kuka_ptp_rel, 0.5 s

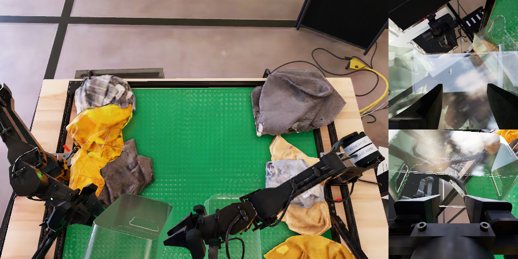R joints 26 110 74 20 14 -117, -212 74 226, -20 95 -26, 55 -11 -83, 40. L joints -54 32 20 -1 -25 115, -171 248 234, -47 -86 -18, 53 -11 -84, 40. Camera -292 16 1032, 42 0 -91, 0 -100 0

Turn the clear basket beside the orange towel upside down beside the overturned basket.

R: PTP_REL {A1 -1.31, A2 1.10, A3 9.46, A4 -21.73, A5 -6.72, A6 -13.56}
R: GRIP(40.1)
L: PTP_REL {A1 1.58, A2 9.72, A3 8.24, A4 -11.10, A5 4.30, A6 10.32}
L: GRIP(39.7)
